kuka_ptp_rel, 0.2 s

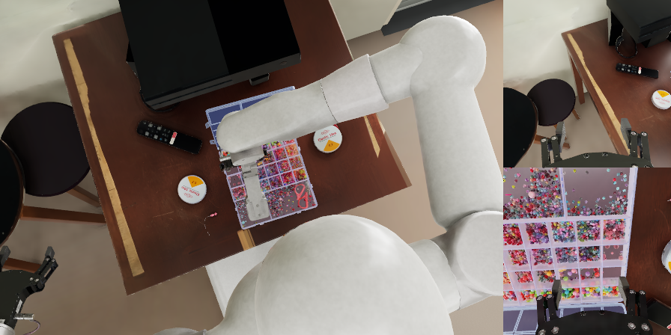R joints 86 13 -114 -97 -7 0 65, 313 10 46, 0 0 -100, 7 100 0, 71. L joints 52 32 -77 -126 -31 44 -69, 256 433 284, 75 -30 -59, -37 -93 -1, 71. Camera 132 61 1108, 15 -6 -99, -36 -93 0

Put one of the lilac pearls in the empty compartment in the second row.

R: PTP_REL {A1 0.00, A2 -0.06, A3 -0.10, A4 0.08, A5 -0.02, A6 -0.03, A7 -0.06}
R: GRIP(31.0)
